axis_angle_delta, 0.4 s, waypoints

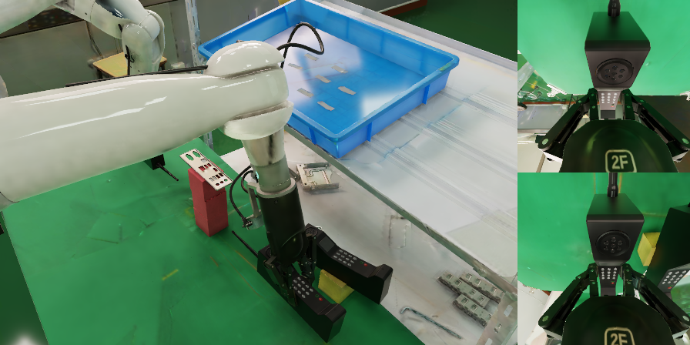R 389 -331 83, -2 -34 -94, 100 2 -2, 37. L 391 329 84, 1 41 -91, -100 4 1, 37. Camera 2 -675 817, 49 59 -64, 77 -64 -1

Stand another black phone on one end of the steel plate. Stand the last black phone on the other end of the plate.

right position: 0.3 0.9 2.2; rotation: 0.98 -0.01 -0.19 5.8; gripper: 2.4
left position: 0.2 -0.3 2.1; rotation: -0.97 0.03 0.23 5.8; gripper: 2.4
